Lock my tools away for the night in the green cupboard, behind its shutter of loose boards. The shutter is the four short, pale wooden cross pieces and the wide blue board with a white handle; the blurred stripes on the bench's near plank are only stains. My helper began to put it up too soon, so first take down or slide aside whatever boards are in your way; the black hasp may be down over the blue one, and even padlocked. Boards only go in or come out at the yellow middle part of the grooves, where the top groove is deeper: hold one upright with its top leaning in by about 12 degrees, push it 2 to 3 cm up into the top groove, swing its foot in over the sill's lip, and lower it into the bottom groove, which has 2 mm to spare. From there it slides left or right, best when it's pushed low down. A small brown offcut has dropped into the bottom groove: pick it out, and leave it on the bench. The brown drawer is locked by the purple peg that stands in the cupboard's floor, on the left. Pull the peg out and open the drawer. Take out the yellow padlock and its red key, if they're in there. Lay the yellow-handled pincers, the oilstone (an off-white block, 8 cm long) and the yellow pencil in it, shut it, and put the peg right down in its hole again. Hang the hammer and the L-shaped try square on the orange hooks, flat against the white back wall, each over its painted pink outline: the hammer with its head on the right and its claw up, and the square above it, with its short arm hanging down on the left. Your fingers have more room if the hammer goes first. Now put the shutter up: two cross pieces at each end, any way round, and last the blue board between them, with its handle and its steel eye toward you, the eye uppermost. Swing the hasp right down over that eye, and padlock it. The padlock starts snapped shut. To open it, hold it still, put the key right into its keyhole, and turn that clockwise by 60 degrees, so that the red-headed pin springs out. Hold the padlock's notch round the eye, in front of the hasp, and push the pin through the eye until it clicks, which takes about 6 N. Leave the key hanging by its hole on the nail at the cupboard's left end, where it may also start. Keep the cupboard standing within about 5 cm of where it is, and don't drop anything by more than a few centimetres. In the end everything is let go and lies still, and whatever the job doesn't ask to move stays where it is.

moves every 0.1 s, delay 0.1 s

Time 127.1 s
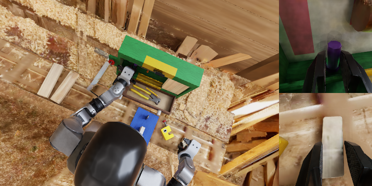C574 R593711238531582548584499446027e548663187 L527692331551521583585500448016e469675265

R498502502500499501474 L501496502501500499485
R497502501500500501474 L501497501501500499485
R498502500 L501497502
R498502499 L501497501
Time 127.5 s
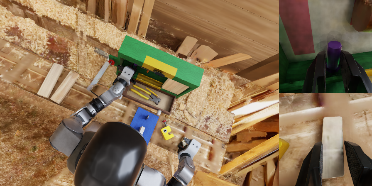C574 R593711239531582548584500446027e548663187 L527692331551521584586499448016e469674265

R498488502 L501493501
R500475504 L501489500
R499464510500499500490 L501485500
R503457518501497498490 L500485500
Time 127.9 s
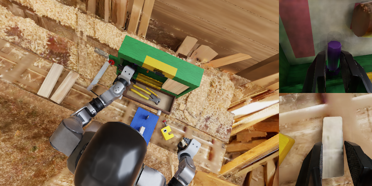C574 R591706240529584547584501446027e550664189 L527689332550520584586499449016e468674265

R494466527501495499490 L500492500
R489477532501494500490 L500497500
R485485534501493501490 L498503500
R483489534500493501490 L497504499
